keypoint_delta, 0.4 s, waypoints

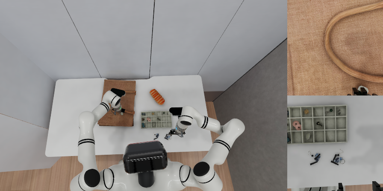R 208 1122 153, 1 99 -11, 100 0 4, 59. L -176 1238 335, -3 100 5, 97 4 -22, 8. Camera 1303, 0 94 35, 100 0 0

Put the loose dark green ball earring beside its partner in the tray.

R500500500500500500500500500 L632504480551484538572491545
